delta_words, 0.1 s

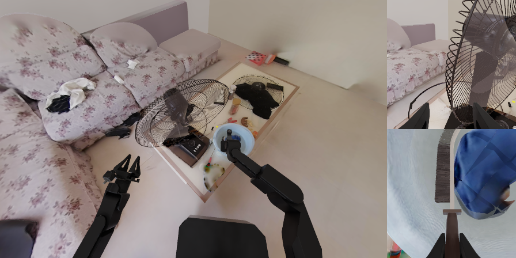R 189 778 307, 2 96 28, 100 1 -8, 13. L -287 510 161, 19 -3 98, 98 -1 -19, 40. Base. Camera 908, -4 86 51, 100 4 0

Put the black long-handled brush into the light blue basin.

R right 0 close 13 L right 0 tipaway 0 close 1 B500500500
